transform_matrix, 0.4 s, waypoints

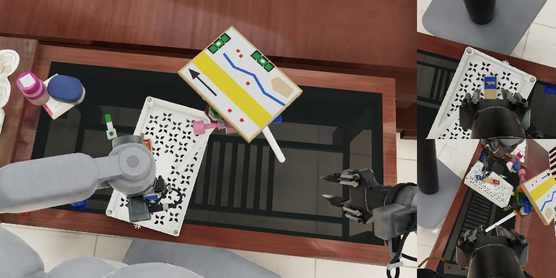R 367 -136 316, 10 53 -84, 74 53 42, 34. L 235 212 53, -1 0 -100, -56 83 1, 50. Camera 120 -5 1193, 26 12 -96, 43 -90 0
right matrix: -0.665 0.741 0.096 0.367 0.665 0.528 0.529 -0.136 0.341 0.416 -0.843 0.316; gripper: 0.034
left matrix: -0.827 -0.562 -0.006 0.235 -0.562 0.827 0.003 0.212 0.003 0.006 -1.000 0.053; gripper: 0.050

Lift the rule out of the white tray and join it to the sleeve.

right matrix: -0.665 0.741 0.096 0.367 0.665 0.528 0.528 -0.136 0.341 0.415 -0.844 0.316
left matrix: -0.828 -0.561 -0.006 0.237 -0.561 0.828 0.005 0.212 0.002 0.007 -1.000 0.028
